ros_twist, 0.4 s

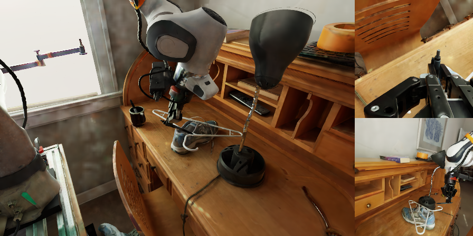R 431 -76 201, -16 32 -93, 52 83 20, 8. Camera 152 -532 547, 48 70 -53, 83 -56 0

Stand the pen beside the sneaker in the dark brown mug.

twist: {linear: {x: -0.002, y: 0.113, z: 0.019}, angular: {x: 0.11, y: 0.17, z: -0.18}}
gripper: {position: 0.000}
